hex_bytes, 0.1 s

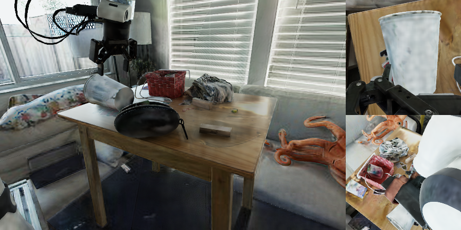R -193 111 631, -24 95 19, 66 2 75, 88. Camera 231, -1 38 92, 100 2 0

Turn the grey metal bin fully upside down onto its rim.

7A07F37FB7FA85A7FE000
